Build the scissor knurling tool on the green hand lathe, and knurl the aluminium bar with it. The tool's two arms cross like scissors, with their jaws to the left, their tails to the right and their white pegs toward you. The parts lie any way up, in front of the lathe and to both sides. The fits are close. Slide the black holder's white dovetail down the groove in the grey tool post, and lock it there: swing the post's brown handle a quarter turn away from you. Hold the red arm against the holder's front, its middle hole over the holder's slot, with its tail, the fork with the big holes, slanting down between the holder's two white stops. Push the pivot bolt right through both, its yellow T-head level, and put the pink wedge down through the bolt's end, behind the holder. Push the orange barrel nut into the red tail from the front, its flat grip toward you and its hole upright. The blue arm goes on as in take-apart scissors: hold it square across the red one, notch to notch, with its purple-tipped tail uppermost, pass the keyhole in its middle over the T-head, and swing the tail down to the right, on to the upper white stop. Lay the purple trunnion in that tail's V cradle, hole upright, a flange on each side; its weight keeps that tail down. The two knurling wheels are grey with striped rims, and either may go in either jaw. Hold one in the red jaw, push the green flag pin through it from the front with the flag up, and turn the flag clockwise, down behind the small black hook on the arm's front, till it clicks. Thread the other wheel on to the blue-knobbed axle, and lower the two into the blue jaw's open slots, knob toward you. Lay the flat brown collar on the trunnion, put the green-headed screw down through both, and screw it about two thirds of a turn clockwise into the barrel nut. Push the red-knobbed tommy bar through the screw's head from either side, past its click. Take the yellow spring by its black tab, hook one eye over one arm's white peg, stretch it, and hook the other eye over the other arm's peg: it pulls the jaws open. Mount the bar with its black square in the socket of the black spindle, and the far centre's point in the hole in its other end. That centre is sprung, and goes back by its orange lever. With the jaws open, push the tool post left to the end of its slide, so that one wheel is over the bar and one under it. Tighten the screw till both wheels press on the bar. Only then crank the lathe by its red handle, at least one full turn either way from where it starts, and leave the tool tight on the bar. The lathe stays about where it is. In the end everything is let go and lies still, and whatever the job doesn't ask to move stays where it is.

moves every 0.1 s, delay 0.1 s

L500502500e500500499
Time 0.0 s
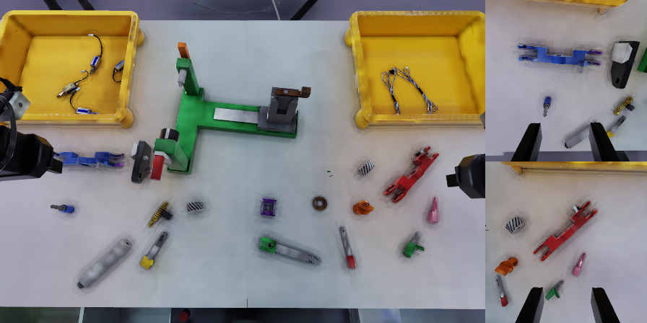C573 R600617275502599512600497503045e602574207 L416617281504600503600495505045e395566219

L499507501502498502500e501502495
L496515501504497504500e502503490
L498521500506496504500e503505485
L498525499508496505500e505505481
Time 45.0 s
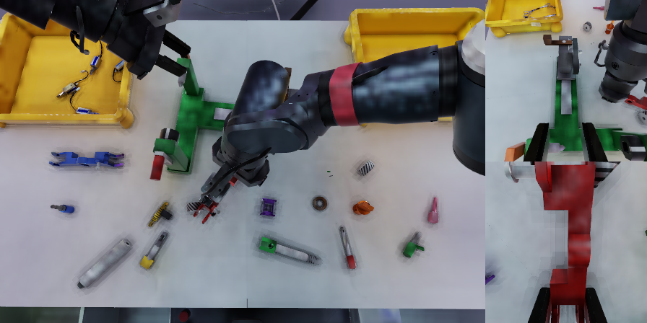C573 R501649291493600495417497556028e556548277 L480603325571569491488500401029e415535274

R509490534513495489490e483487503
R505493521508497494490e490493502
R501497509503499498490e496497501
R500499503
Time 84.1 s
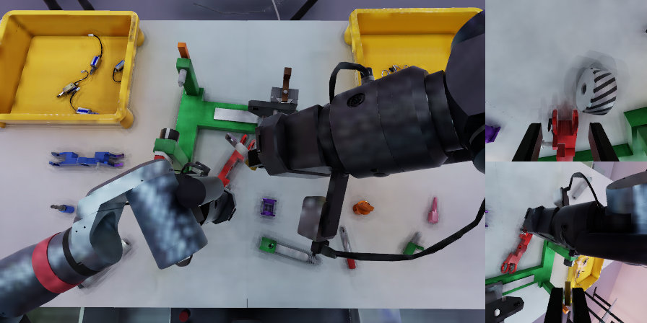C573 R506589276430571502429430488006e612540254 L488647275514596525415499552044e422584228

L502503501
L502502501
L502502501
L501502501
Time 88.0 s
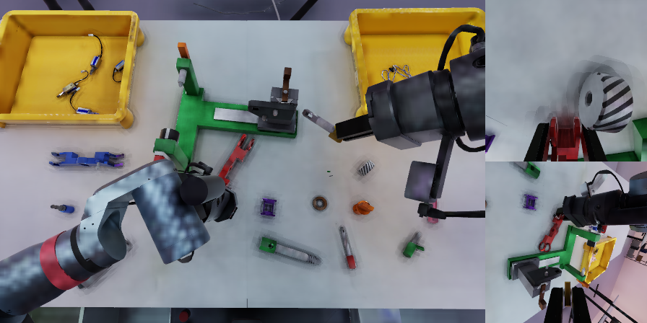C573 R536589286430571503429431488006e622537235 L489651276516596525415500553028e423585229

hold
L502499501499501500490e501500504
L508495501498505501490e503498513
L514489504497509501490e506496525
L519484504495514502490e509492535
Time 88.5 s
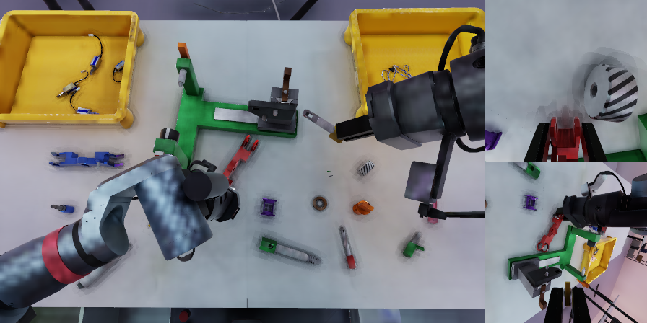C573 R536589286430571502429431488006e622537235 L492648276517596520419502559028e425583235

L519479504494517503490e511487542
L518474504494520504490e513482546
L513471504494522506490e514477547
L508469503495522508490e516473546
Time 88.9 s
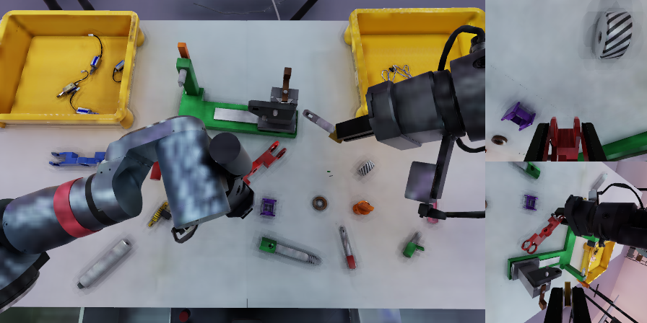C573 R536589286430571502429431488006e622537235 L499640275516598506436506577028e429578249

L503469503496521509490e516471542
L499470503496519509490e515471536
L496474503497515508490e513473529
L496479503498511507490e510478521
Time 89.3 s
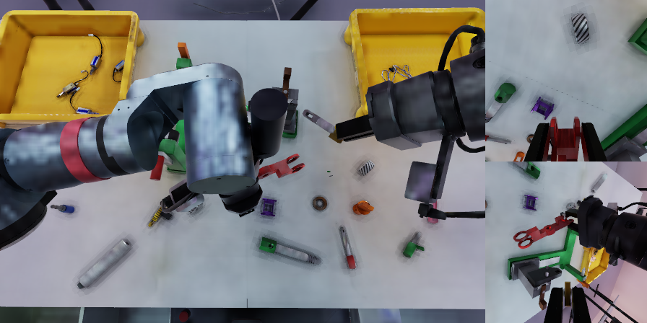C573 R536589286430571502429431488006e622537235 L501627274505600494462507592028e434568265

L496488503499506505490e507487512
L499495503e503495505
hold
hold
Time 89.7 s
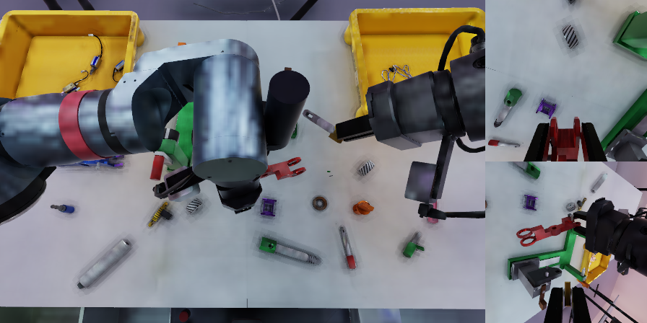C573 R536589286430571502429431488006e622537235 L499622275499600493469506595028e437562270

hold
hold
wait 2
L500501503500502500490e501497502
L499502509499508502490e504491508
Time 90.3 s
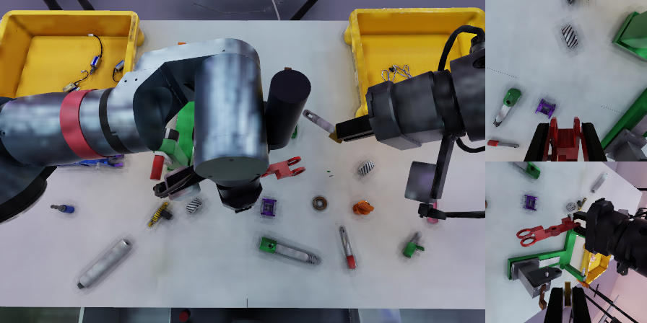C573 R536589286430571502429431488006e622537235 L499622275499600493469506595028e437562270

L497503519500513504490e509482514
L495502529501516506490e513474518
L492498538501518507490e515467520
L492493545502517506490e516464519
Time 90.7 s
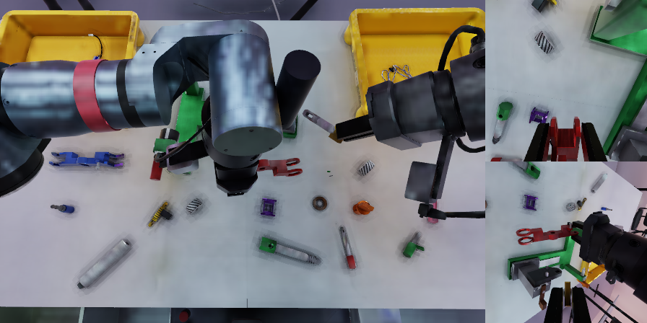C573 R536589286430571502429431488006e622537235 L498624284490599493490506599028e441554276

L492488549503514505490e516464516
L492485548504511505490e514467512
L493485541504508503490e511473508
L497489525503505501490e506483505
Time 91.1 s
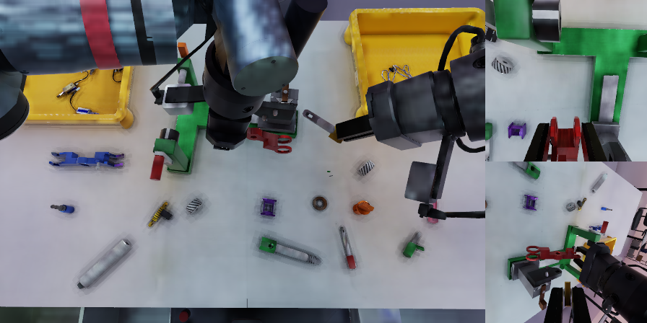C573 R536589286430571502429431488006e622537235 L494619302482598499510503599028e447541281

L498495511e502493502
L499499503
hold
hold
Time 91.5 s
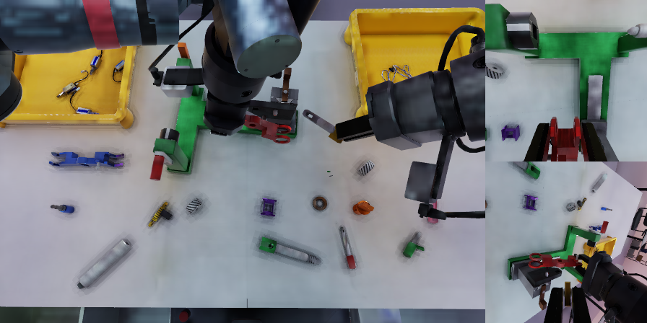C573 R536589286430571502429431488006e622537235 L494617307481598501513501599028e448537282

hold
L499500502
L500500503
L501500503
L502500502
L503500501
L503500501
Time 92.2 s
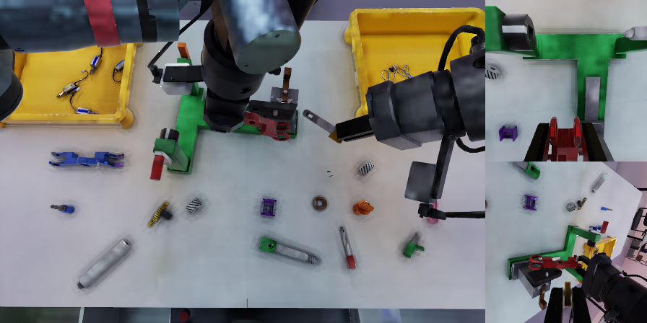C573 R536589286430571502429431488006e622537235 L494617308481598501513501599028e449537282

L503500501
L503500502
L502500502
L502500502
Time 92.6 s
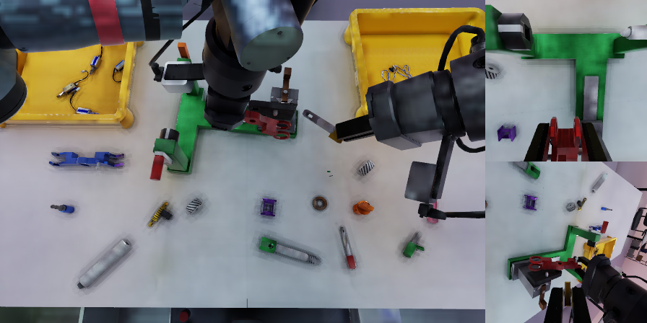C573 R536589286430571502429431488006e622537235 L494617309481598501513501599028e450537282

L503500502
L503500501
L503499501
L502499502
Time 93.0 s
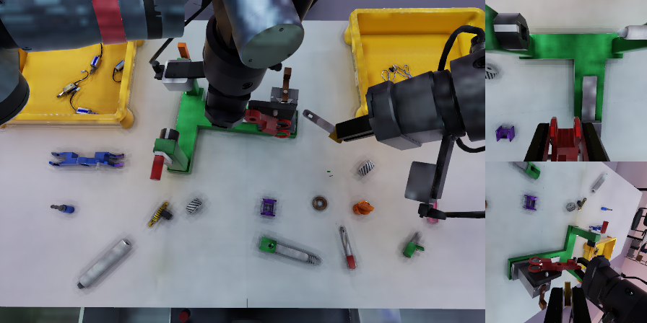C573 R536589286430571502429431488006e622537235 L494617310481598501513501599028e450537282

L502500502
L502500502
L502500502
L502500503
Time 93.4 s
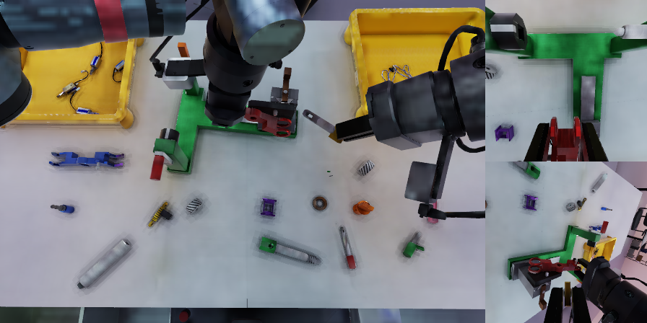C573 R536589286430571502429431488006e622537235 L494617310481598501513501599028e451537282

L502500502
L502500502
L502500502
L502500502
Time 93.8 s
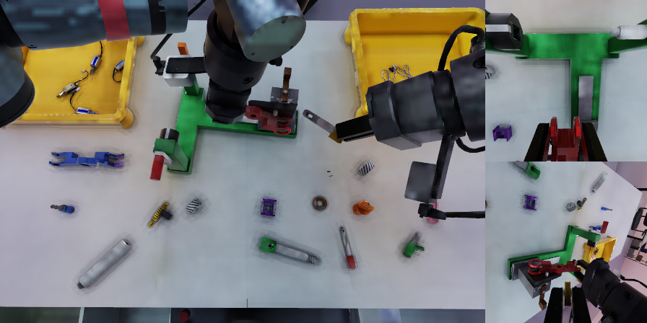C573 R536589286430571502429431488006e622537235 L494617312481598501513501599028e451537282

L502500501
L502500500
hold
hold
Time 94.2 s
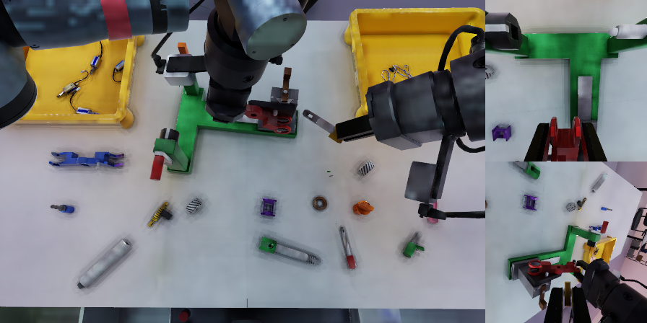C573 R536589286430571502429431488006e622537235 L495617312481598501513501599028e452537282

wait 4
R499501501e499502501
R495504502500501502495e499503500
R491508503500503504495e499505500
R487511503500505505495e498507499
R484514503500506506495e498509499
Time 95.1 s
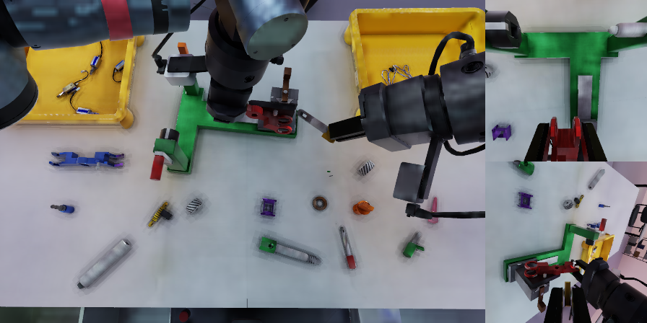C573 R533591287427569505431428490006e622538235 L495617312481598501513501599028e452537282

R482516502500507508495e497510499
R480517501501508509495e497511498
R480519500501509509495e496512498
R479519497500510509495e496514498
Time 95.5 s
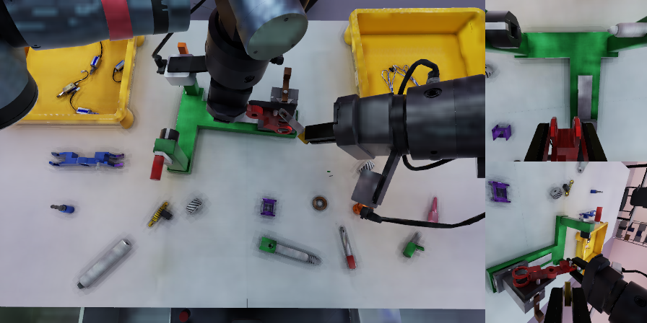C573 R526598288421559515440420497006e621543235 L495617312481598501513501599028e452537282

R480518495500510509495e495514497
R480516492500510510495e495514497
R482515490500510510495e495514497
R484513488500510510495e495514497
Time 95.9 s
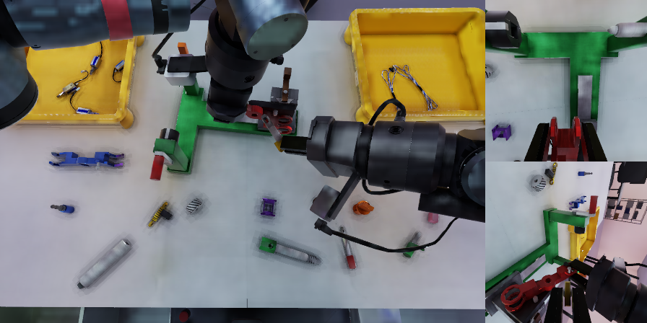C573 R518605287417547529452412505006e619548234 L495617312481598501513501599028e452537282

R486511487500510509495e495513497
R488510485499509509495e495512496
R490507485499509508495e495512496
R492505485500508507495e495510496
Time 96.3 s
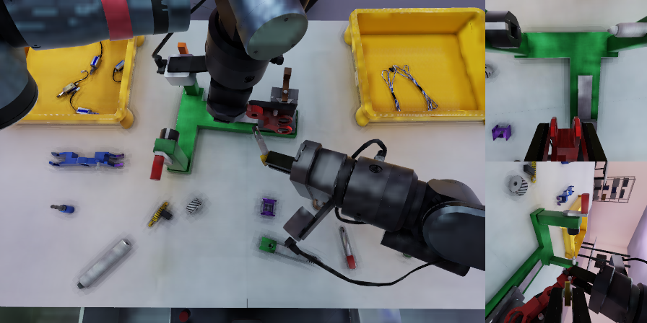C573 R512609282416535542466407511006e617553232 L495617312481598501513501599028e452537282

R494503485500507507495e496509497
R495501487500506506495e496507497
R497501489499505505495e497506498
R498501492499503504495e498504498
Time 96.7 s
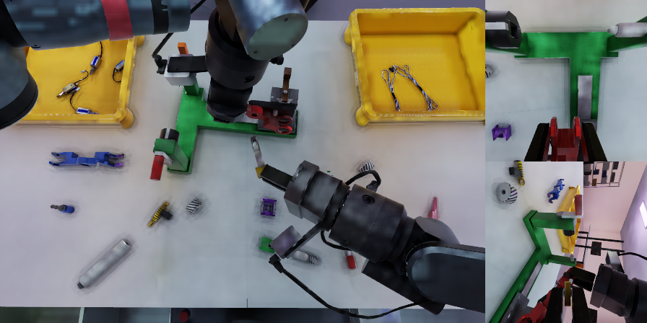C573 R511610277418527551476404514006e615557231 L495617312481598501513501599028e452537282

R498500495e499503499
R499500498e499501500
hold
hold
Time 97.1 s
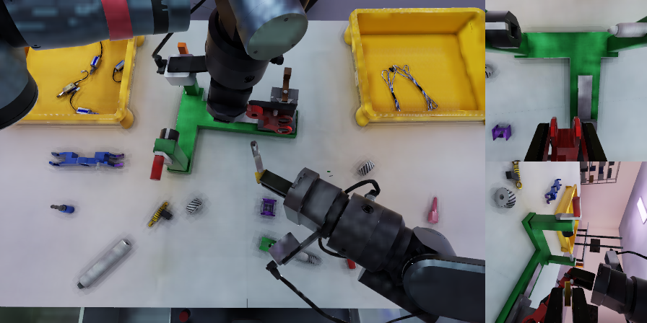C573 R510610275419526552479403515006e615558231 L495617312481598501513501599028e452537282

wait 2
R499502503500502501495e497504500
R500510511501507502495e491511503
R501520519502511503495e483519507
R499525523503513504495e476525511
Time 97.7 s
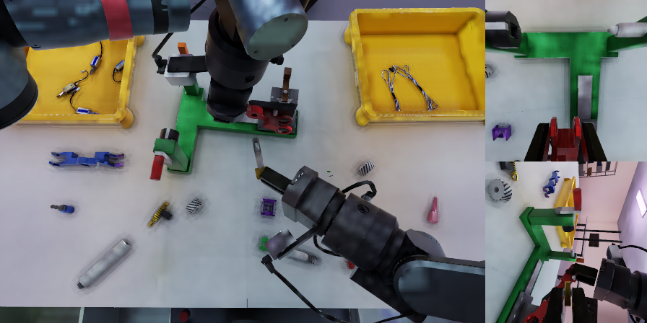C573 R511613279422523559482403515006e612561231 L495617312481598501513501599028e452537282

R496525523506513505495e470527513
R492521520508512506495e465527514
R490514516509510505495e464523514
R489507511509507505495e467518513
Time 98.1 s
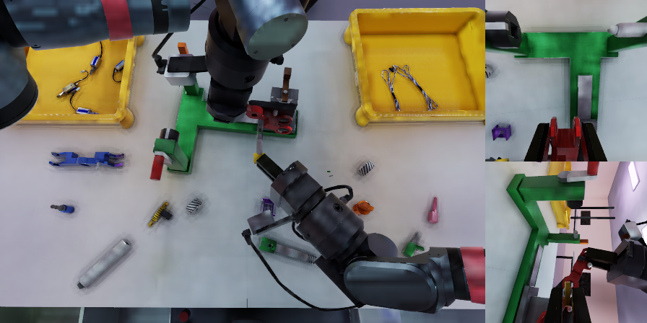C573 R509622288434512575493401509006e600571236 L495617312481598501513501599028e452537282

R490502507508505505495e473513510
R493499504506502503495e483508506
R496499501e493503503
hold
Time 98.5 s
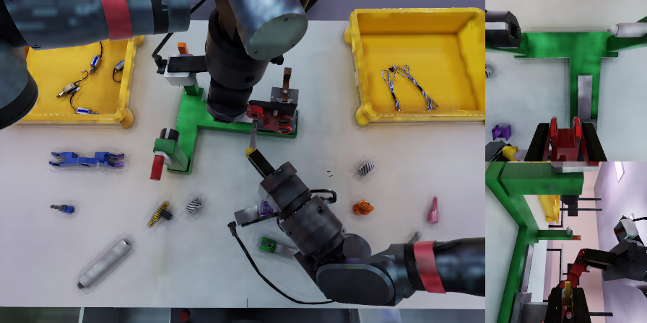C573 R506623291439501579499400500006e590576240 L495617312481598501513501599028e452537282

hold
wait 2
R499500502
R499500502
R500499502
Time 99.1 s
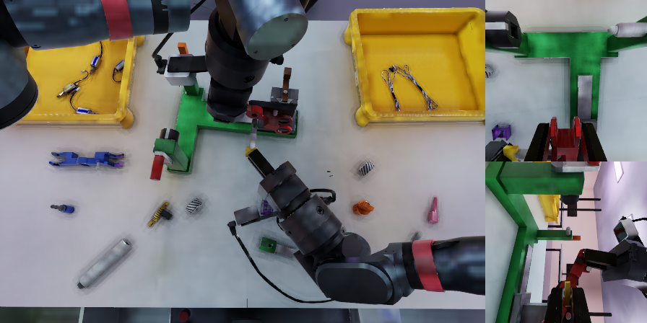C573 R506623291439500579499400499006e590576240 L495617312481598501513501599028e452537282

R500499503
R500500503
R500500503
R500500503
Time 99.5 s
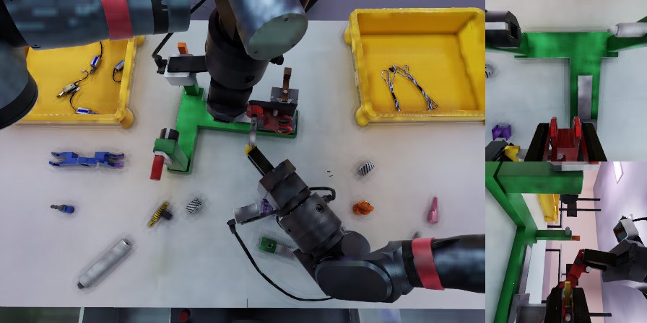C573 R506623292439500579499400499006e590576241 L495617312481598501513501599028e452537282

R500500503
R500500502
R500500503
R500500503
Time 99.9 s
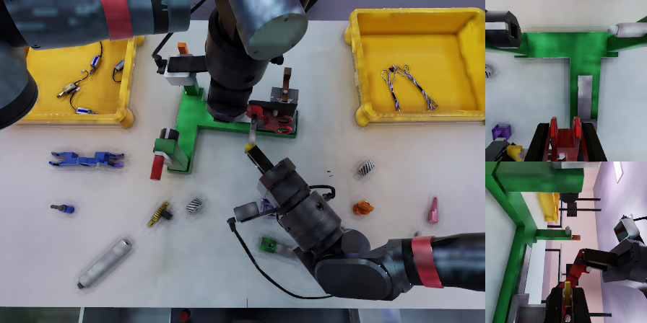C573 R506623292439500579499400499006e590576241 L495617312481598501513501599028e452537282

R501500503
R501500503
R501500504
R501501504
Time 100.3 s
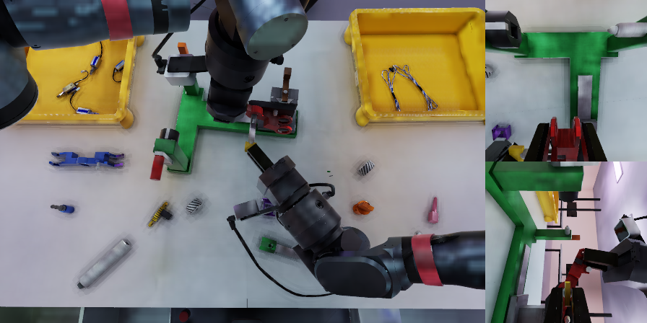C573 R506623293439500579499400499006e590576241 L495617312481598501513501599028e452537282

R501501503
R501500503
R500500503
R501500503
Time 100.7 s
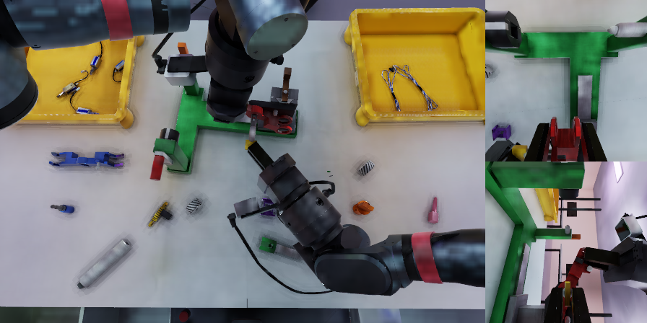C573 R506623294439500579499400499006e590576242 L495617312481598501513501599028e452537282

R501500503
R501500504
R501500504
R501500503
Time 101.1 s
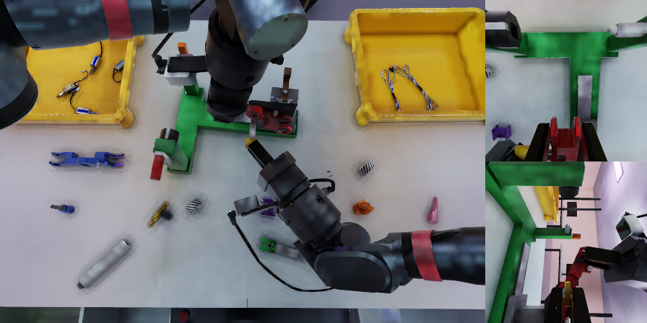C573 R506623295439500579499400499006e590576242 L495617312481598501513501599028e452537282

R501500503
R501500504
R501500504
R501500503
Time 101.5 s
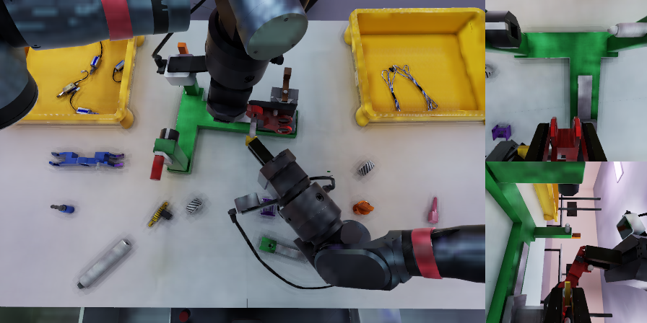C573 R506623296439500579499400499006e589575243 L495617312481598501513501599028e452537282

R501500503
R501500504
R501500504
R501500504
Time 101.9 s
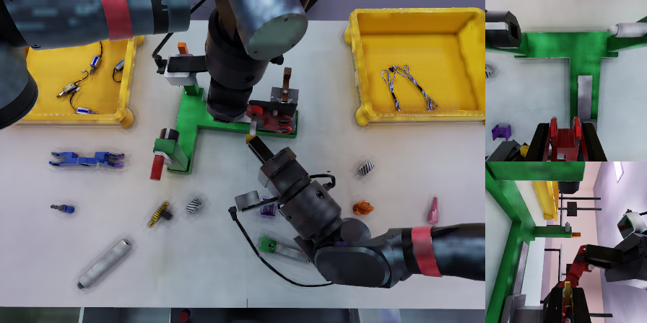C573 R507623297439500579499400499006e589575243 L495617312481598501513501599028e452537282

R501500504
R501500504500501500495
R500500503
R501500503
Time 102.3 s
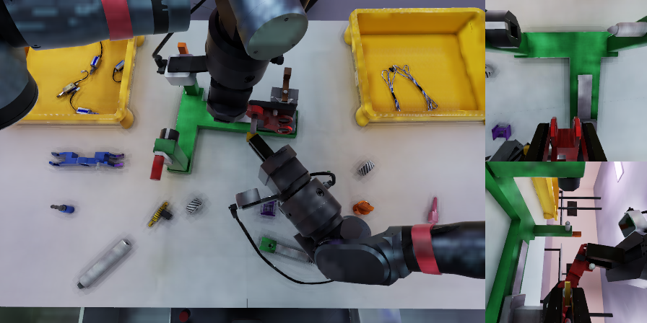C573 R507623298439500579499400499006e589575244 L495617312482598501513501599028e452537282

R501500503
R501500504
R501500504
R501500504
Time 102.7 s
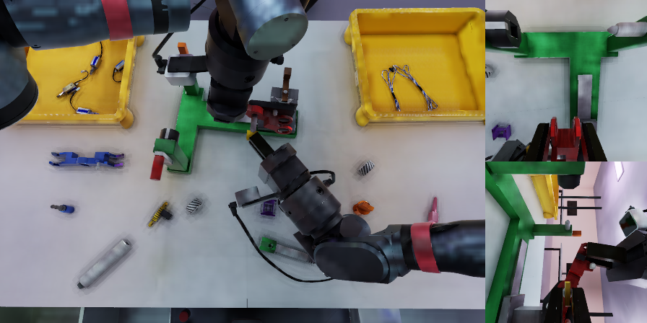C573 R507623299439500579499400499006e589575244 L495617312482598501513501599028e452537282

R501500504
R501500503
R501500503
R501500502 L500499500
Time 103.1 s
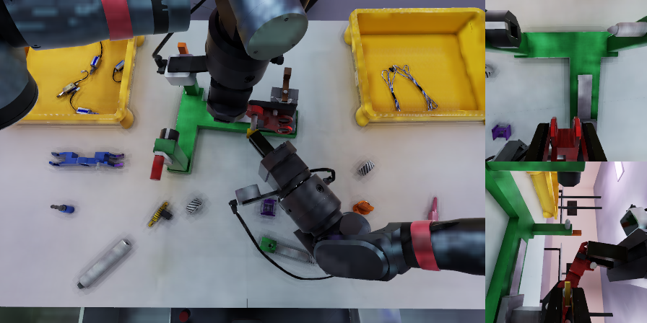C573 R507623300439500579499400499006e589575244 L495617312482598501513501599028e452537282

R501500502 L500498500
R501500502 L500499500
R501500502 L500501500
hold
R501500502 L500502500
hold
L500500500
R500500501 L499499500
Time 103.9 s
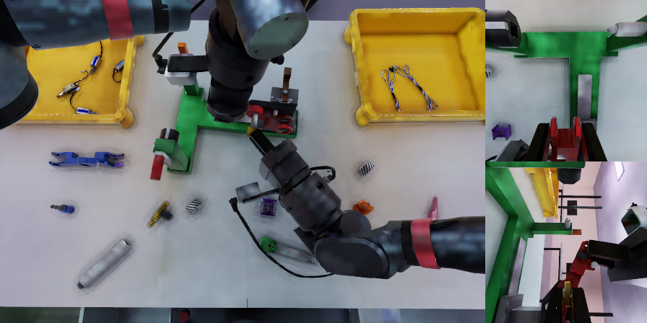C573 R507623301439500579499400499006e589575245 L495617312481598501513501599028e452537282

L499498500
L499499500
R500500501 L500500500
R500500502
R500500503
R500500503
R500500502
R500500502
